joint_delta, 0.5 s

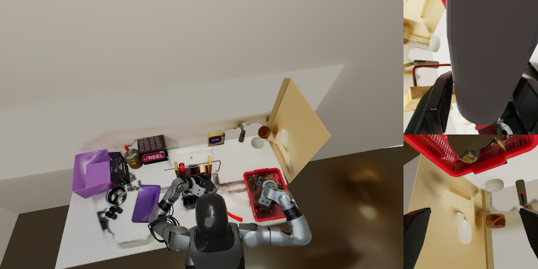R joints 37 -89 -75 -27 -19 -42 79, 227 -295 256, 54 -30 -79, 49 87 1, 81. L joints -49 48 -22 -21 2 2 -67, 275 6 188, 20 -80 -56, -60 35 -72, 53. Camera -132 45 1238, 56 -3 -83, -8 -100 -2

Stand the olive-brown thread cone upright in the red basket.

R500500500500500500500501 L447407417508509586560459
